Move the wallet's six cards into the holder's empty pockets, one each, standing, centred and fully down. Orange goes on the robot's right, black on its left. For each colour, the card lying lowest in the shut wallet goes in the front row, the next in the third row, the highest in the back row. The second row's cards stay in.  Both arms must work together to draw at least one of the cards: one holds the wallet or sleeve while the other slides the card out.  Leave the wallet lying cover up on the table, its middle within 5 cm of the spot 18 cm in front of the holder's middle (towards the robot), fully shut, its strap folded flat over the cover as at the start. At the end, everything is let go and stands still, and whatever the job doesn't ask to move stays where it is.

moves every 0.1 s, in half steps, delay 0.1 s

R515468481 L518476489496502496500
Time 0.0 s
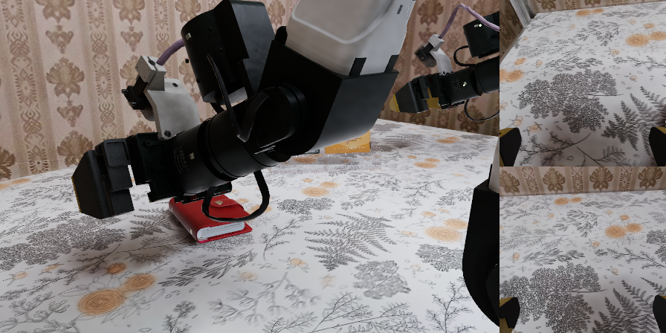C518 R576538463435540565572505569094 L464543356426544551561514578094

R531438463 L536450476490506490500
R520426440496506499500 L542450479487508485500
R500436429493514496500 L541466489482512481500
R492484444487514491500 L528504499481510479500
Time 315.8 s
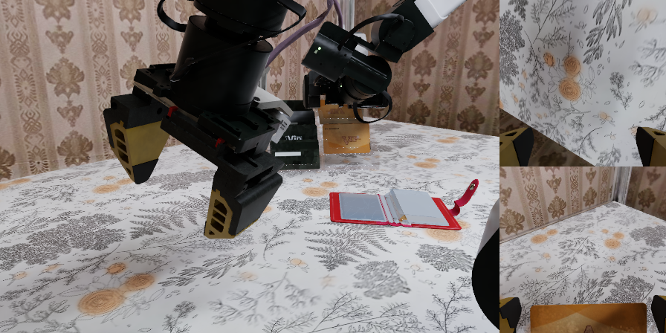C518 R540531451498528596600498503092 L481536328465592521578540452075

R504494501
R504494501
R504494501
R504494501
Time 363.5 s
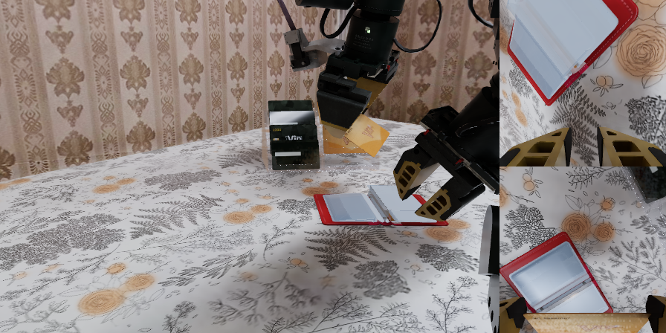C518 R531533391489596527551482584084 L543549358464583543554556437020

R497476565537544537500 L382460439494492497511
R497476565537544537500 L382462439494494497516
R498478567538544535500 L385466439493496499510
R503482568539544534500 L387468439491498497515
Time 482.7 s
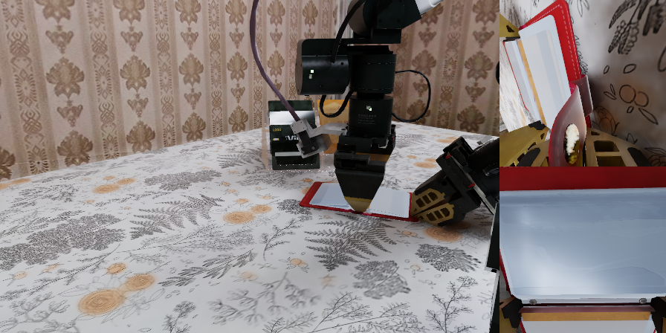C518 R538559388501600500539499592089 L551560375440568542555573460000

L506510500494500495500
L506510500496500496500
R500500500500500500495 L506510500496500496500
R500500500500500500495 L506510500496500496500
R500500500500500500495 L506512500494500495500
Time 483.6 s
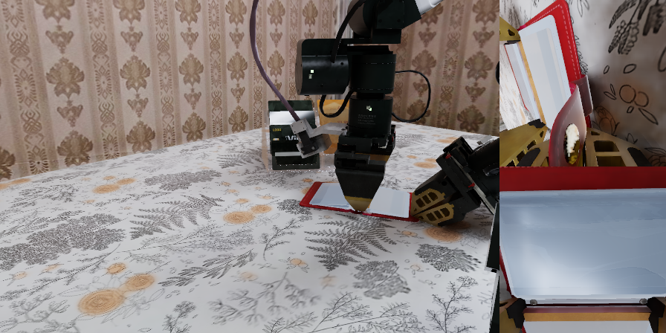C518 R538559388501600500539500592085 L551560375440568542555573460000

L506510500494500495500
L506510500496500496500
L506510500496500496500
L506510500496500496500
L506512500494500495500
L506512500494500495500
L506512500494500495500
R499494501 L506512500494500495500
R496488502 L506510500494500495500
R493484502 L506510500494500495500
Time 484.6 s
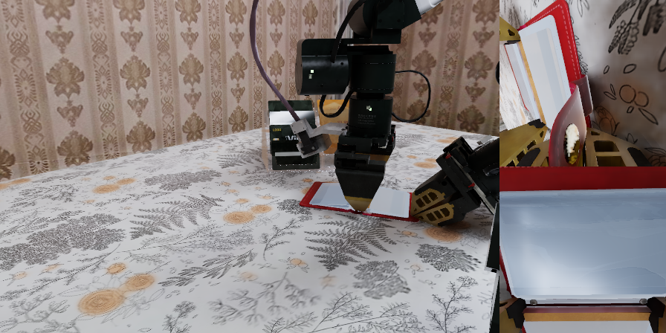C518 R538559388501600500539500592085 L551560375440568542555574460000

R490482505 L506510500496500496500
R485484508 L506510500496500496500
R483486509 L506510500496500496500
R476490511 L506512500494500495500
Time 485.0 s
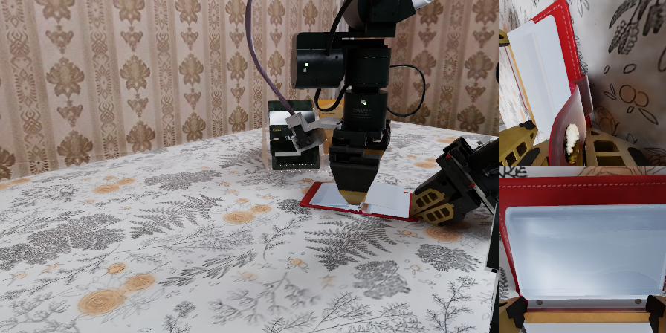C518 R536557389501600500539500592085 L551560375440568542555574460000

R475494512 L506512500494500495500
R467494515 L506512500494500495500
R469496515 L506510500494500495500
R475498512500500497500 L506510500494500495500
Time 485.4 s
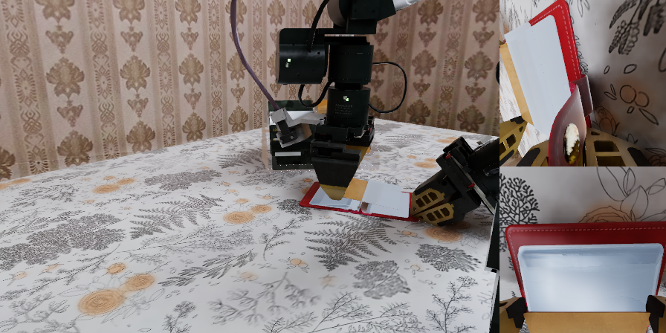C518 R530556392499600500539500592085 L551560375440568542554574460000

R481500512501500499500 L506510500494500495500
R488500510 L506510500496500496500
R495500506 L506510500496500496500
R495500506501500499500 L506510500497500494500
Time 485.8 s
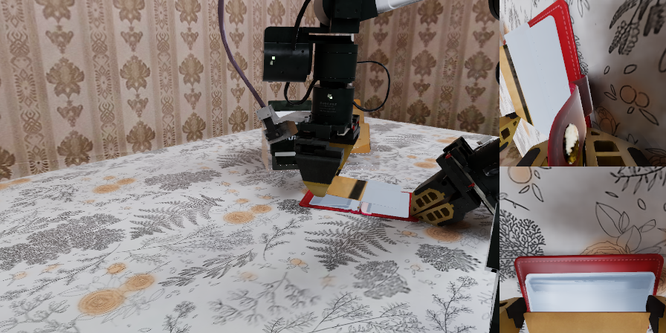C518 R526556393498600500539501592085 L551560375439568542554574460000

R497500506 L506510500497500494500
R493498507501500499500 L506510500497500494500
R492496509 L504510498494500495500
R493498510504500498500 L504510498496500496500
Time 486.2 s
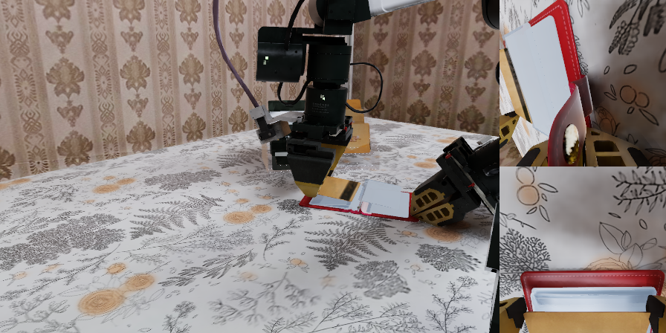C518 R522556394496600500539501592085 L551560375439568542554574460000

R500498508 L504510498496500496500
R509498505 L506510500497500494500
R512498505 L506510500497500494500
R512498505 L506510500496500496500
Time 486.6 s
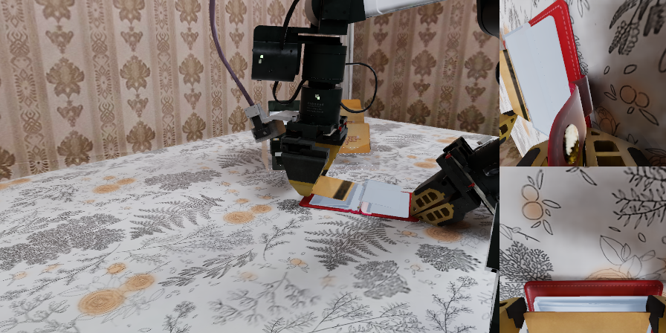C518 R521556395495600500539502592085 L551560375439568542554574460000

R509498505 L504510498496500496500
R509498505 L504510498496500496500
R509498505 L506510500497500494500
R506500503 L506510500497500494500
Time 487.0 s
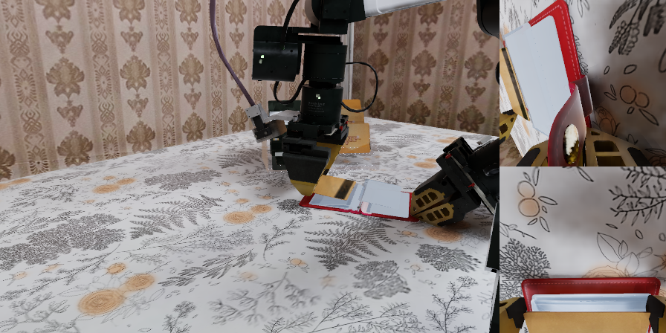C518 R521556395496600501539501592085 L551560375439568542554574460000

R504500501 L506510500497500494500
L504510498496500496500
L504510498494500495500
L504510498496500496500
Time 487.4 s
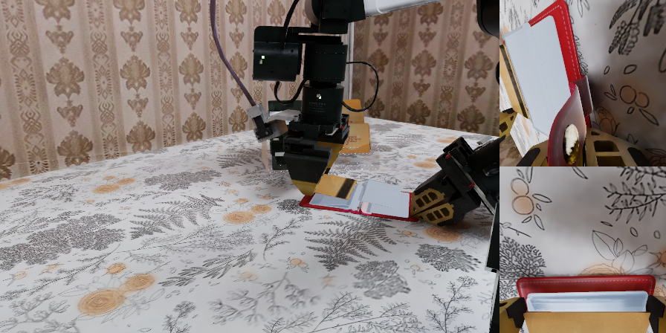C518 R522556395497600502539499592085 L551560375439568542554574460000

L506510500496500496500
R500468500507508507500 L506510500497500494500
R500434500517518514500 L506510500497500494500
R505408507529528522500 L499478486497500494500
R505378513538536533500 L493444475494500495500
R502374513538536538500 L473426459494498492514
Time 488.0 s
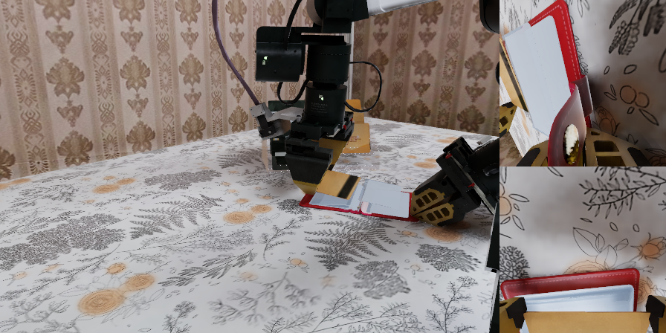C518 R523556397498600509543493590085 L551560375439568542554574460000

R491388519536536544500 L451410444494498492508
R491418527534536543500 L417418431494498492512
R497442533534536540500 L392438422490500493505
R498450534535536541500 L382456418486502492515
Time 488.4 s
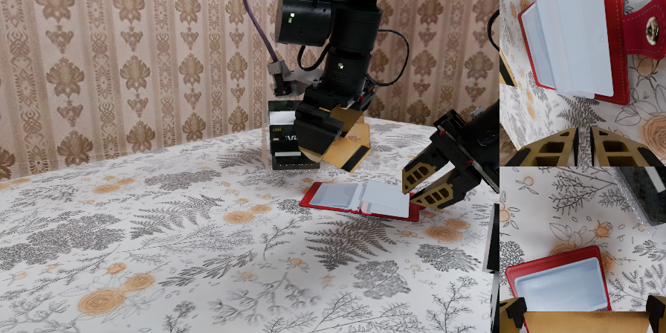C518 R526543399490596528555482581085 L547551370444573540561569460010

R495444531536536544500 L387462422487504491511
R494434533536536550500 L394464429488508489516
R496430534539538552500 L397466429488510489511
R499430537539538552500 L398468430488514489516
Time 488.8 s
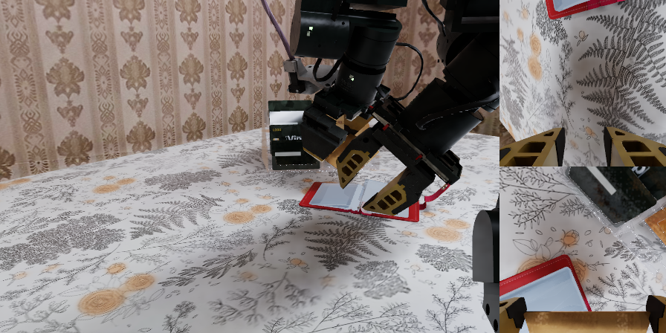C518 R530544403488588546567473569085 L526546357447578532568562461029

R499432537539538552500 L401470430487516488510
R501436537539536552500 L404472430487518488515
R507436537540536551500 L408476431485522486511
R510434536540536551500 L413478432485524486516
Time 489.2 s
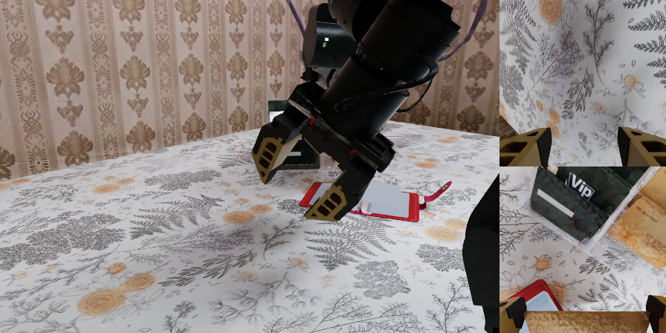C518 R533541409485574566580470551085 L503541343452584524576554463052

R510432536542536552500 L416474438488526486511
R513432536542536552500 L413460449494528486516
R517436535541534549500 L407452460497528489511
R523444535543534545500 L440460482500528494505
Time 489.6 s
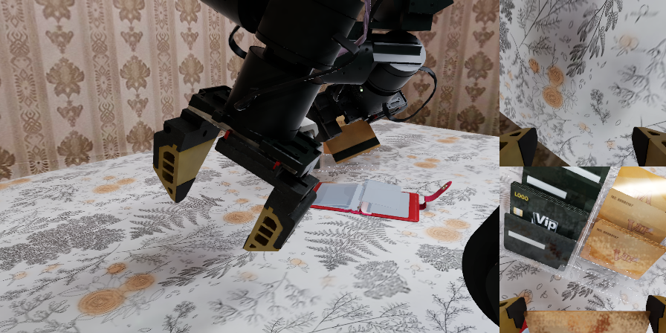C518 R535537415486558580591476533085 L486540329461591516582542461072

R530454533543532539500 L480472501501528499500
R530468533541530532500 L509476517504526501500
R527478533539528528500 L509476514506518503500
R521484536538526527500 L503476511506512505500
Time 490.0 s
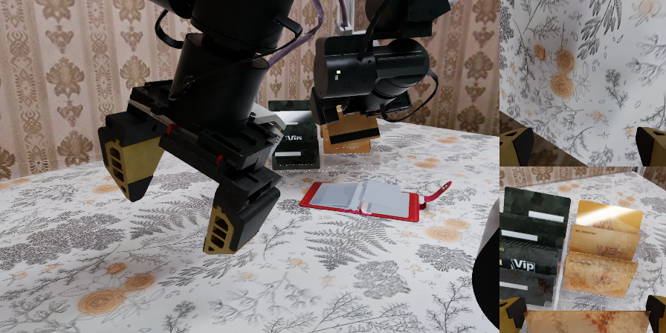C518 R538533419491541591598487516085 L481539327466592517581538455075

R520482540535524527500 L502474510506510505500
R516492548529516522500 L500474508506506505500
R513504556520510516500 L499476507505504507500
R509502544515506511500 L499486504
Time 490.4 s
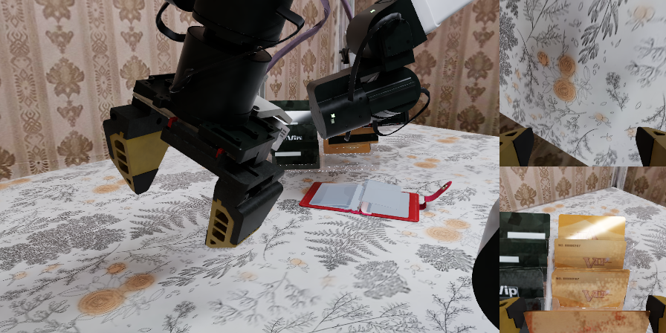C518 R540534423497530595600494505085 L482538327466592519579539452075

R504498525510502510500 L500496503
R493482507509498511500
R494482503509498508500
R497482500509498505500
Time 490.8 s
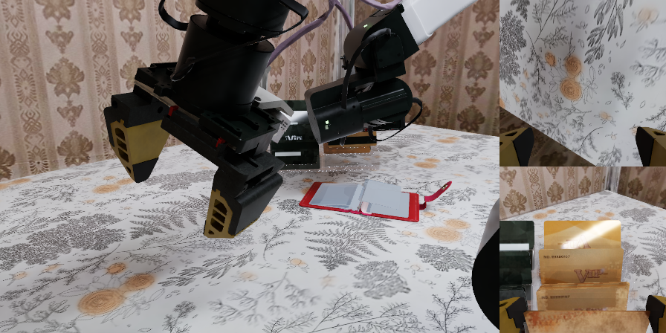C518 R541537429500527596600497501085 L481536328465591521577541452075

R499484501507498504500
R500486500506498503500
R500488500
R500490500
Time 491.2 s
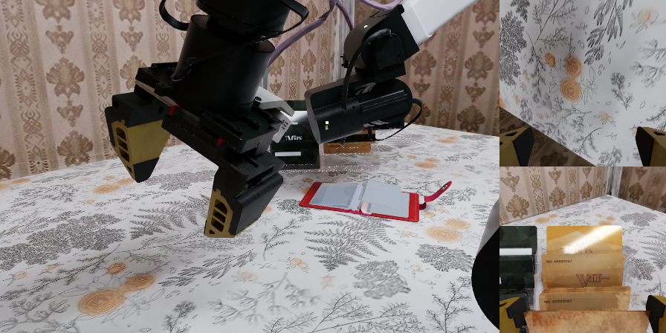C518 R541536430500524597600497501085 L482536328465591521577541452075

R500492500
R501494499
R500492497
R499492499
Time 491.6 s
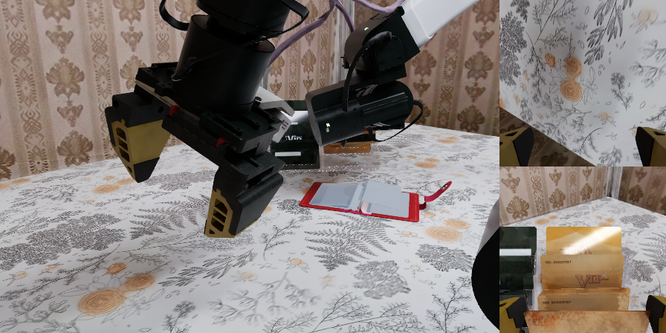C518 R541536430499523597600496501085 L482536328465591521577541452075

R499490499
R499490499
R499492499
R499496499
hold
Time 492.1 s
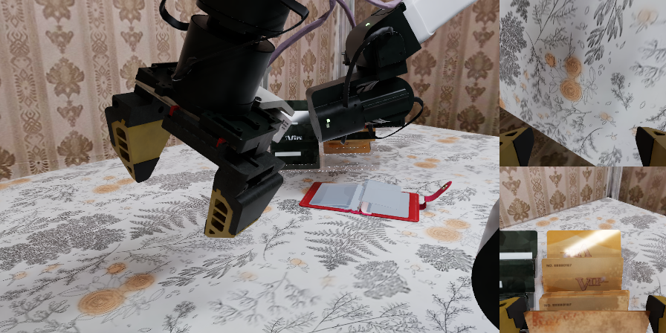C518 R541534430499523597600498501085 L482536328465591521577541452075

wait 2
R500516500
R499528501
R500540503
R502550504
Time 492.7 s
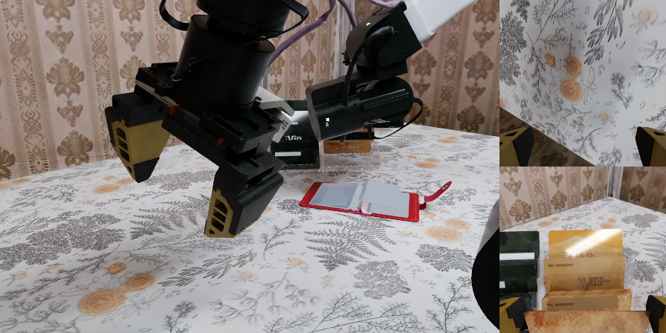C518 R541535430498523597600500502085 L482536328465591521577541452075

R503546503
R502548504500500494500
R503550506500500492500
R504554504500500489500
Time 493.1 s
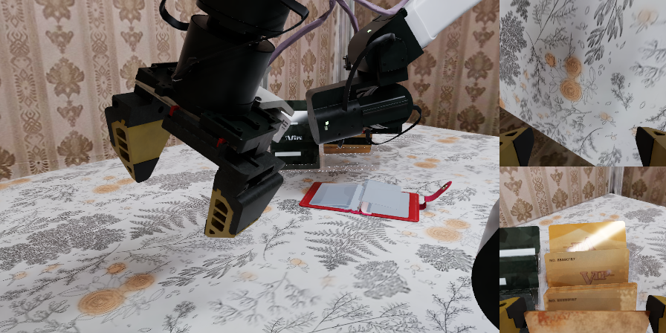C518 R541537430498523597600503502085 L482536328465591521577541452075

R506554505500500489500
R506558505501500487500
R507556507501500484500
R507556507501500484500
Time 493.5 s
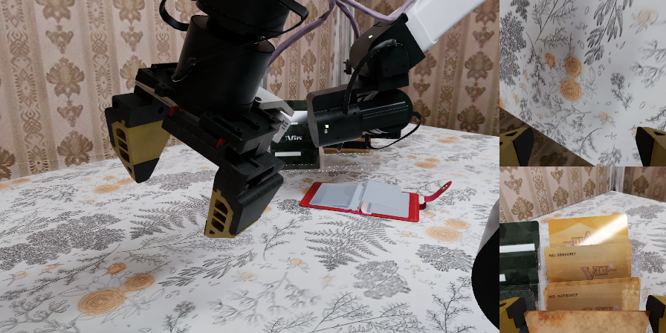C518 R540539430497524597600506502085 L482536328465591521577541452075

R509560508501500484500
R509560508501502484500
R509558508499502483500
R510556507501502482500
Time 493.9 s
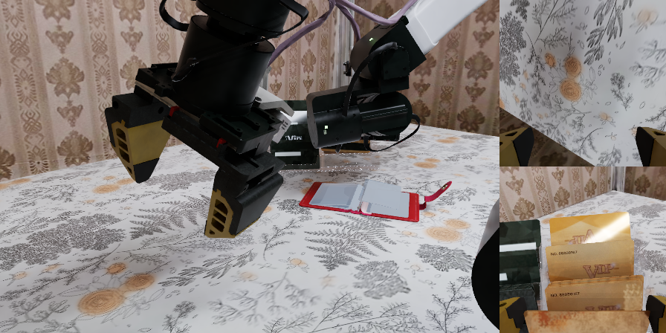C518 R540539430496523597600507502085 L482536328465591521577541452075

R510556507498502482500
R509556505498502482500
R509556505498502482500
R509550503498500485500
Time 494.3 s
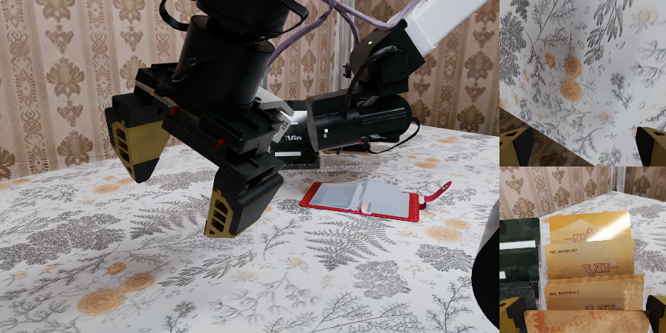C518 R540540430496521598600505503085 L482536328465591521577541452075

R507542501495502487500
R508540500491502489500
R510540498488502489500
R506516500494500495500
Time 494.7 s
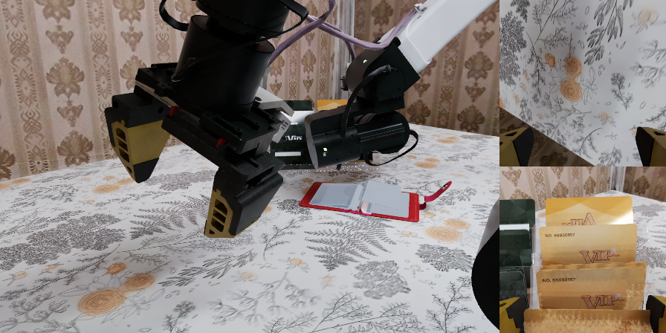C518 R541546430498522597600500502085 L482536328465591521577541452075

R501490501
R500486503
R499482501
R499482501
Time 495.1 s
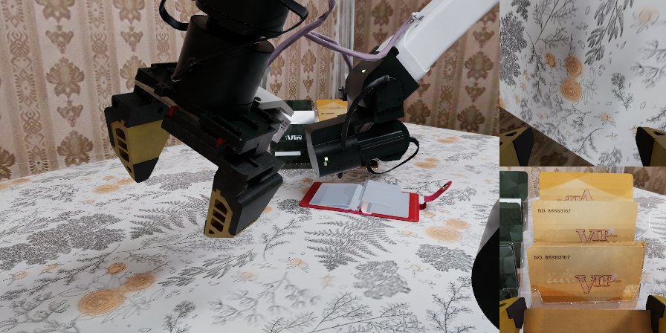C518 R541549430499525597600496502085 L481536328465591521577541452075

R497480503503500506500
R497480503
R497480503
R496480502
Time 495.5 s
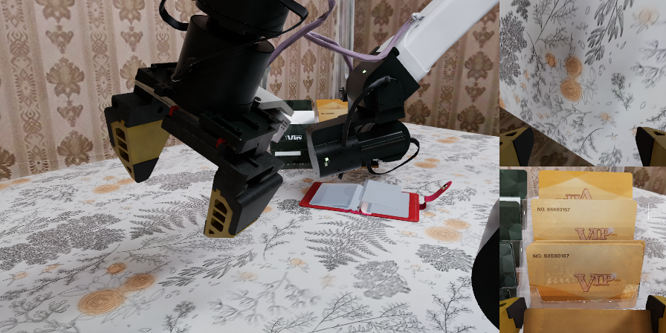C518 R542549430499525597600496502085 L481536328465591521577541452075

R496482502
R497488503
R499492501
R499494501
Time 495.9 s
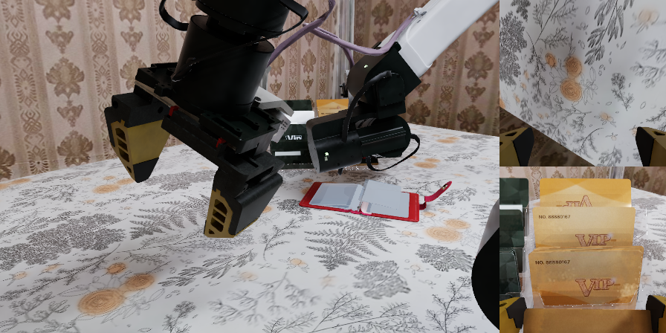C518 R541547430498525597600498502085 L481536328465591521577541452075

R499494501
R497496500
hold
hold
